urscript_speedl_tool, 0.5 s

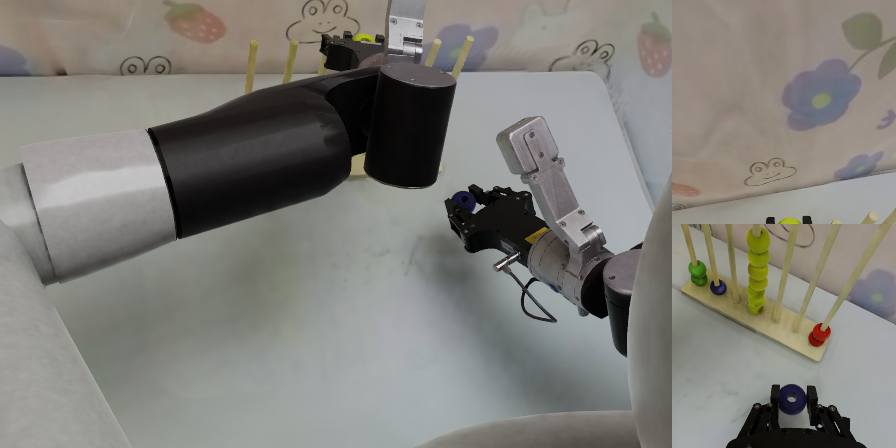R 274 754 461, -37 59 72, 82 -15 55, 26. L 137 643 574, 0 57 82, 100 1 0, 26. Camera 860, 14 86 48, 99 -16 0

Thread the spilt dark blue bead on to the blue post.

speedl(in_tool([0.000, 0.000, 0.000, 0.00, 0.00, 0.00]), a=5) # right
rq_move(182) # right
speedl(in_tool([-0.064, 0.000, 0.043, -0.01, 0.29, -0.01]), a=5) # left
rq_move(108) # left
